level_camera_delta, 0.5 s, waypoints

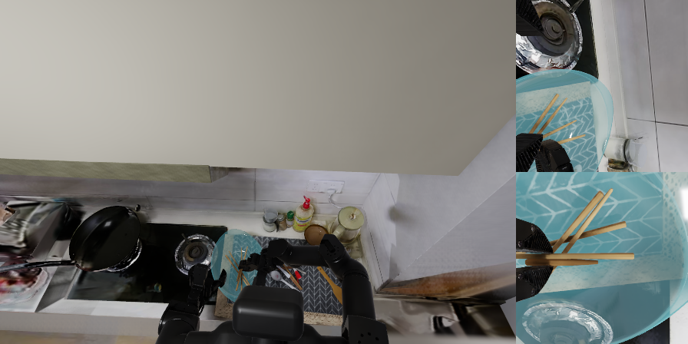R -52 1321 505, -57 81 14, -79 -58 16, 14. L -185 1208 462, 14 57 81, 98 3 -19, 105. Camera 1390, 1 76 65, 100 -2 0

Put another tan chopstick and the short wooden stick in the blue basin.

R500511501500499500512
